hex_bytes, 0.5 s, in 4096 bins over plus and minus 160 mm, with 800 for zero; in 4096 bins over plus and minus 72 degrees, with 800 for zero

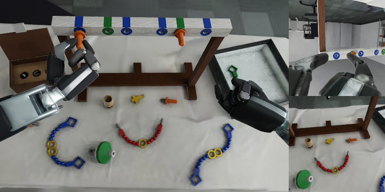R 226 461 239, -35 26 90, -93 0 -37, 35, tips 9 12 127, 9 77 144, -2 35 87, -18 32 83, -36 29 82. L -116 418 314, 1 -9 100, 95 32 2, 11, tips -8 16 126, -4 60 142, 4 34 85, 21 31 80, 37 31 78. Camera 757, 6 91 41, 100 -7 0

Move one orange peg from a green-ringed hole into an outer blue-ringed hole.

800800800800800800ACE8008008008008008008008008008008008008008008007F77FE82A7DE80C8A2FFF800800800800800800800800800800800800800800800
